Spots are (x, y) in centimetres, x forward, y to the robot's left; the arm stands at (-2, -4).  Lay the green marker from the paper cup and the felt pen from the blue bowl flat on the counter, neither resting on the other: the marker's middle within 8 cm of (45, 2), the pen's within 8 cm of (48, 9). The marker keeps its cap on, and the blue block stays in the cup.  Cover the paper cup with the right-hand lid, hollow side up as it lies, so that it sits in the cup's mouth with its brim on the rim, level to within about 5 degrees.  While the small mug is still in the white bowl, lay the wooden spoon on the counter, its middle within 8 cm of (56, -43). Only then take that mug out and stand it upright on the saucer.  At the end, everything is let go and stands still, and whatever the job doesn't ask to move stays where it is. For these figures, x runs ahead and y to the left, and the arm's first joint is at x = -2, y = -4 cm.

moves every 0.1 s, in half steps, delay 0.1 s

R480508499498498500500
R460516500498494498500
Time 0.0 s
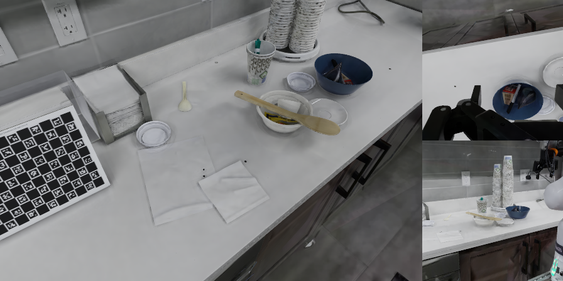C547 R641573402497598521412508453088e677499273

R415534500494488497460
R376548503492482497460
R348562507492480497460
R335568509490480497461
R333568513490480497470
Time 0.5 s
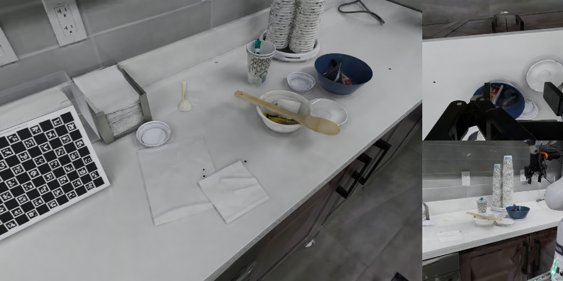C547 R625579400498598518418508443062e674497280

R334564517488480496479
R334562519488480496488
R331562521488478496500
R329562520488478496500
R327564522488478496500
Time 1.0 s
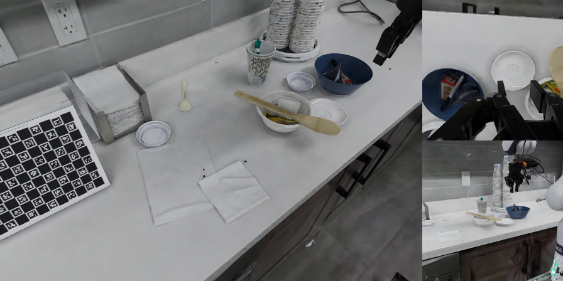C547 R596592400499599512428507431036e662494297

R325564522488478498500
R323564521488478498500
R323566521488478498500
R323566521488476498500
R335562521488478500500
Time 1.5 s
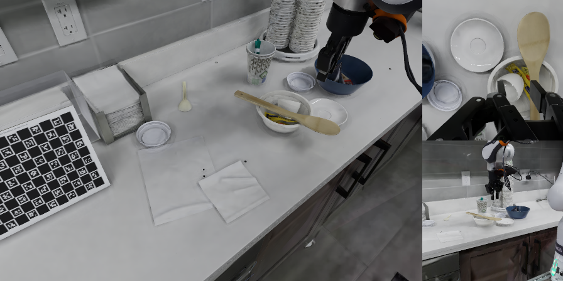C547 R563605400500600506440505420036e642498315

R348556521488478500500
R380542517490482501500
R409528515490486499500
R444512512492492499500
R469498508494494499500
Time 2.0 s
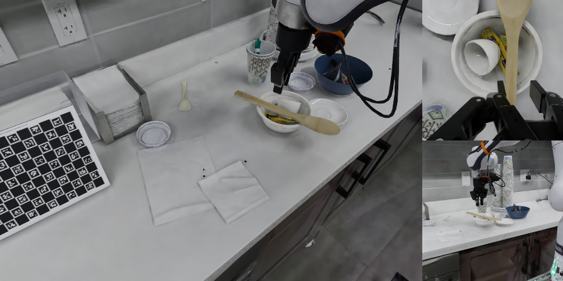C547 R543614402500600502448502415036e629505326

R483492506494496501500
R490490501
R492490499
R494492499
R494494501
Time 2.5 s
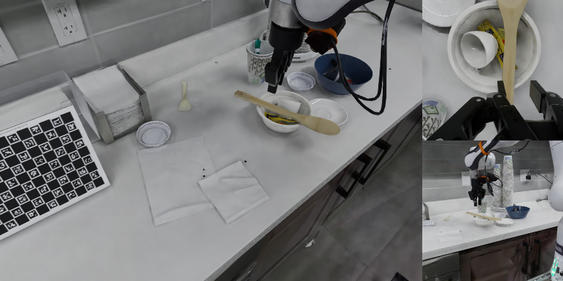C547 R541614402500600501449501414036e626507328

R496498501
hold
hold
hold
hold
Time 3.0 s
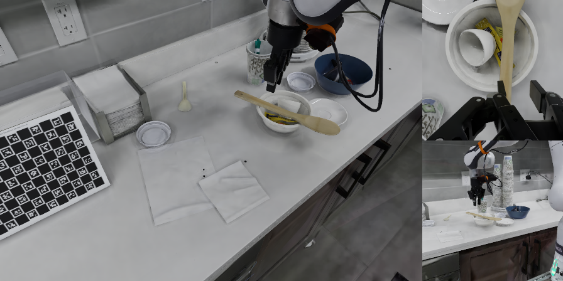C547 R540614402500600499450499414036e626508328

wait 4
R504520499502502500500
R508540499502504500500
R510570499502506500500
R510594501502506500500
R506592501502506500500
R502578502502506500500
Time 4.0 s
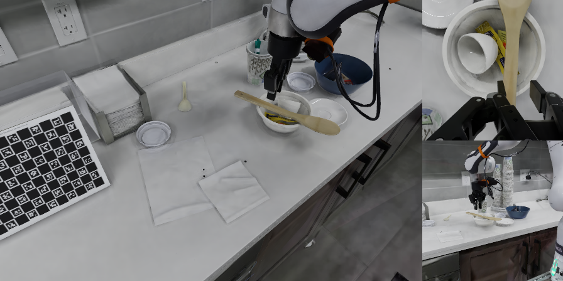C547 R542622402501600498449499414036e624509330

R498558502504506503500
R498542502504506503500
R498524500506504503500
R500514500504504503500
R500506500504504503500
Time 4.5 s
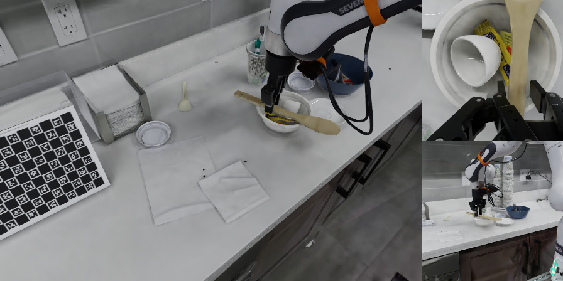C547 R542632403501600498449498414036e621513333

R500504500504504503500
R500504498504504503464
R500504498504504503464
R500504498504504503467
R503502496504504501477
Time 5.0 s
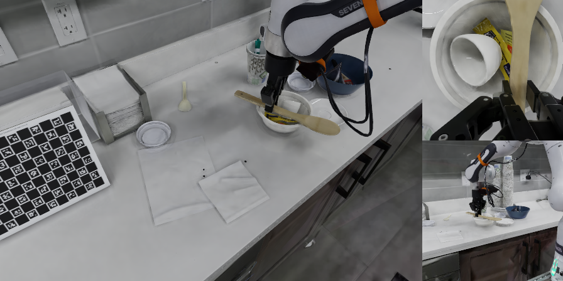C547 R541632403500600498448499415024e621513333

R503502496502502500477
R505502495502502500477
R505502495
R505502495
R505502497
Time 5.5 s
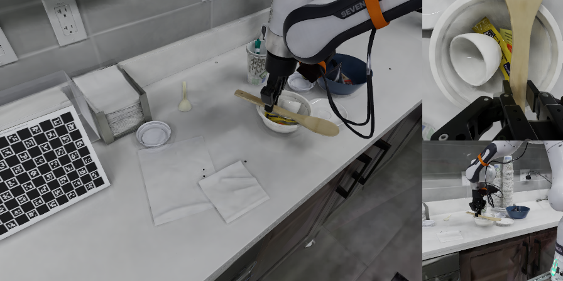C547 R541632403499600500446499416023e622512332

R503502496
hold
hold
hold
hold
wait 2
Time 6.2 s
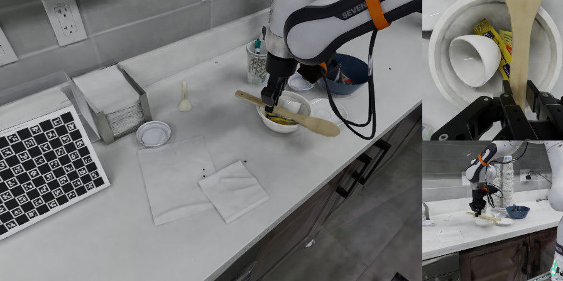C547 R541632402499600500447499416023e622512332

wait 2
R502480500
R502460500
R507432505
R510404512
R522364527
R537334542
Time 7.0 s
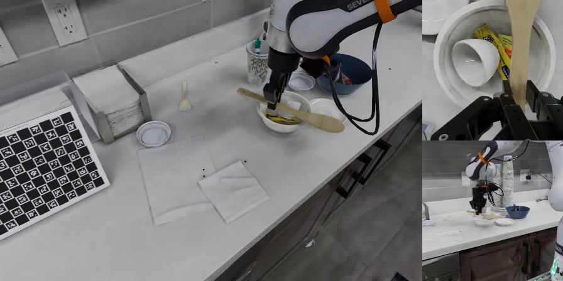C547 R543627402501600499446500416023e624510330

R565346568
R589370587
R612426605
R623472614498494502490
R627502617497494504490
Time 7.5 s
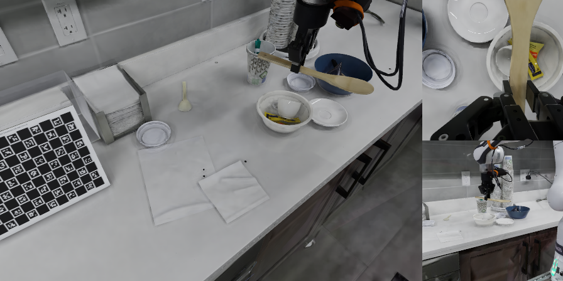C547 R558606414501600501445501417023e633505327

R625516617497494504490
R619522616497494506490
R612524619499494508490
R608522624499494510490
R607520632501494510490
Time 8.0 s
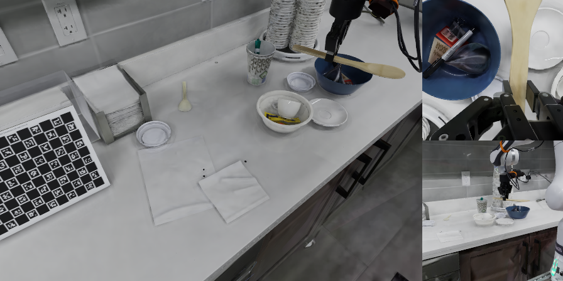C547 R589612435504600499445501416023e638507335

R606520636501494510490
R605522640503494510490
R605522642503494508490
R607524644503496508490
R605532644503496508490
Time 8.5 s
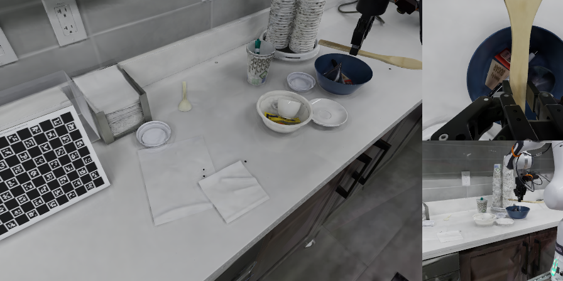C547 R611617453504600499445501416023e641512344

R605542642501494508490
R596562633501494508490
R589578626501494508490
R558588601501494508490
R533592581501494508490
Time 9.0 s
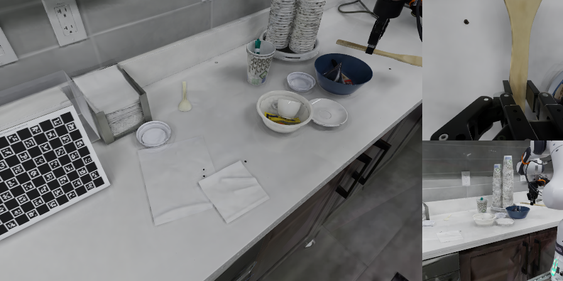C547 R634628472504600499445501417023e645524358

R505574561503494508490
R489554549505494509490
R484534542507494509490
R485520538507494511490
R487506537507496511490
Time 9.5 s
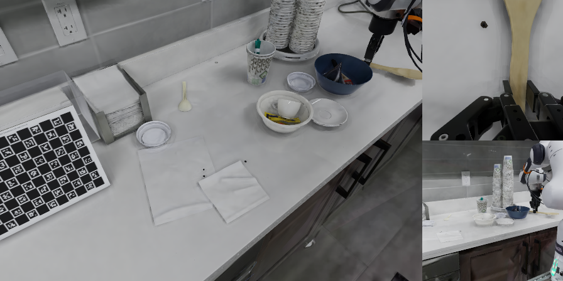C547 R638643476504600497445500416023e646535366

R487496535507496511490
R489494533505496511490
R490494531505496509490
R490494531505496509515
R490494529505496509515
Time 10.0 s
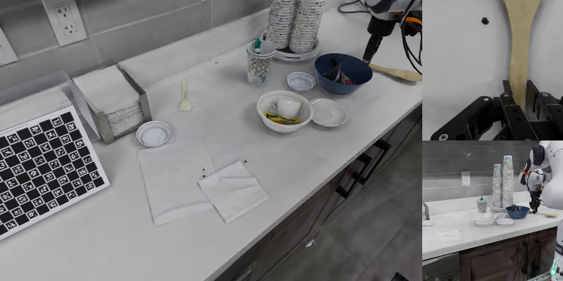C547 R637644477504600497445500416023e645536366

R492494527505496509515
R495496520503498507508
R498498512
R497500504
hold
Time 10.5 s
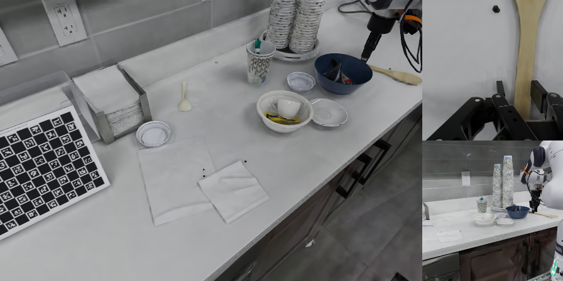C547 R637644481500600499447499415038e646538368

R496500497
R499498496
hold
R503498496
R503498496
R503498496
R503498496
R503498496
R503498496
R503498496
R501498496
R503498496
R503498496
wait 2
R499498496
R499498496
R499478496
R501458496
R491424491500516500500
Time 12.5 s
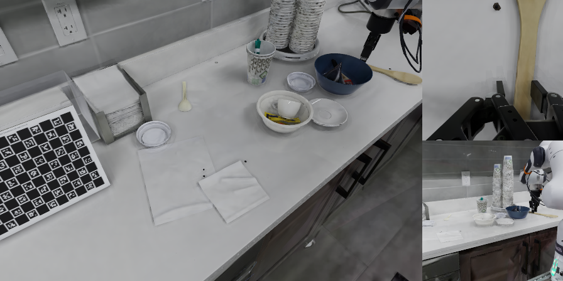C547 R636643481500600500447499415038e646537367

R484396486500530500500
R452374465500554500490
R427362445498572500490
R392382420498582500493
R372404403498584502500
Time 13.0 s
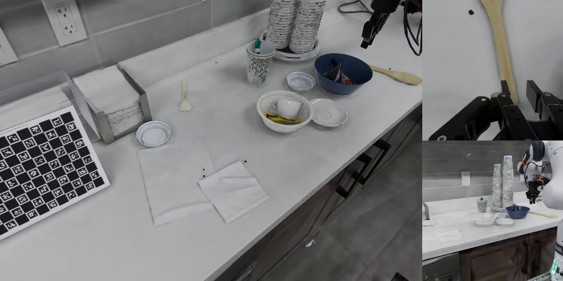C547 R629623478500600500427500432028e644529361

R369452399498580502500
R377490400498578502500
R412520421498562500500
R443536447500548500500
R475530474502528500500
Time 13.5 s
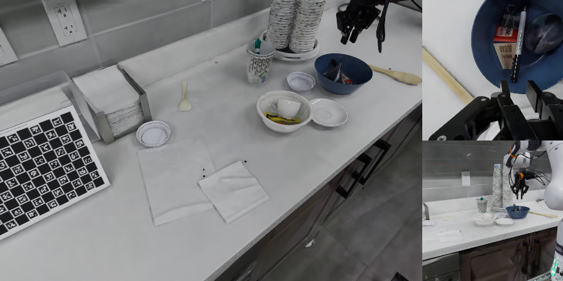C547 R605615461501600498404500472028e636519350

R495520491504516503500
R504506501504510503500
R501500504504506503500
R497496504504504503500
R493498503
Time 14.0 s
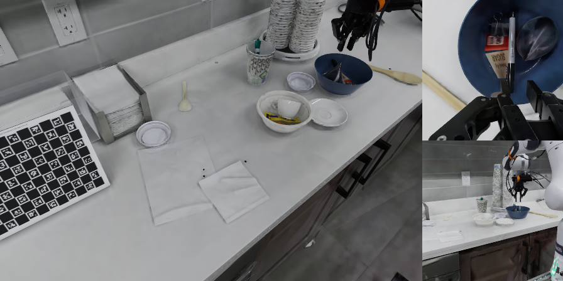C547 R604618459501600499402501481028e635518349

R495500503
R496500501
R496502499
R496500499
hold
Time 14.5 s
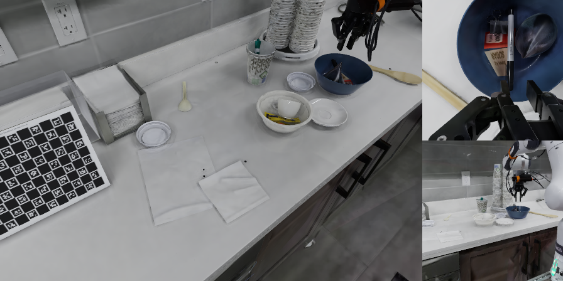C547 R604618459500600500402500482028e635517348

hold
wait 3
R502522502
R501544504
R501576504500502500500
R501602508
